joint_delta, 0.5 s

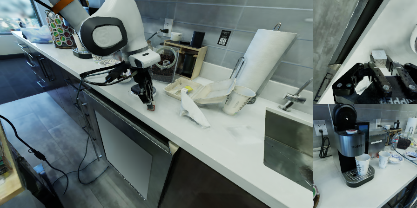R joints -40 27 2 -116 -20 159 37, 531 -416 27, 17 -27 -95, 84 54 0, 30. Camera 207 -676 326, 66 47 -58, 63 -77 10

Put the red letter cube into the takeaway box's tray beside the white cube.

R384508651626614384089470
